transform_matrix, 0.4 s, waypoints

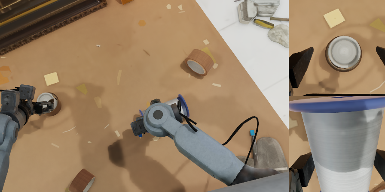R 393 -63 35, 28 -13 -95, 95 14 27, 74. L 530 336 118, 54 -21 -82, -37 -93 0, 90. Camera 112 67 1190, 30 -7 -95, -24 -97 0
right matrix: -0.095 0.954 0.284 0.393 0.982 0.137 -0.130 -0.063 -0.163 0.266 -0.950 0.035; gripper: 0.074
left matrix: 0.757 -0.372 0.537 0.530 -0.307 -0.928 -0.211 0.336 0.577 -0.005 -0.817 0.118; gripper: 0.090

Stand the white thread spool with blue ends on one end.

right matrix: -0.058 0.953 0.296 0.392 0.998 0.060 0.004 -0.060 -0.014 0.296 -0.955 0.065; gripper: 0.033
left matrix: 0.757 -0.372 0.537 0.530 -0.307 -0.928 -0.210 0.336 0.577 -0.006 -0.817 0.118
